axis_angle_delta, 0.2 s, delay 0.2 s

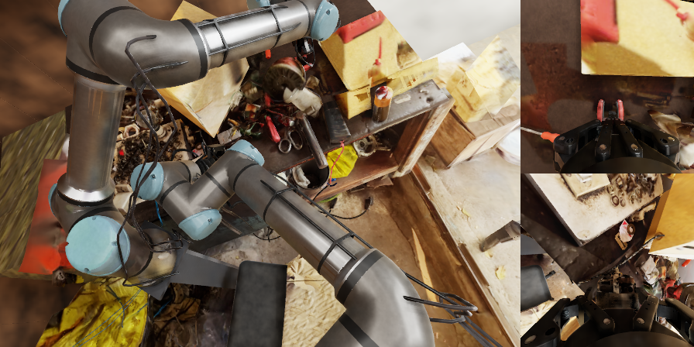R 310 402 34, 50 -4 -87, 86 14 49, 88. L 753 354 39, -7 7 -99, -69 -72 0, 0. Camera 110 5 793, 27 35 -90, 42 -88 -22

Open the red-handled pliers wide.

right position: 0.0 0.0 0.1; rotation: 0.98 0.20 -0.08 0.1; gripper: 5.5
left position: 0.0 0.0 -0.8; gripper: 0.0
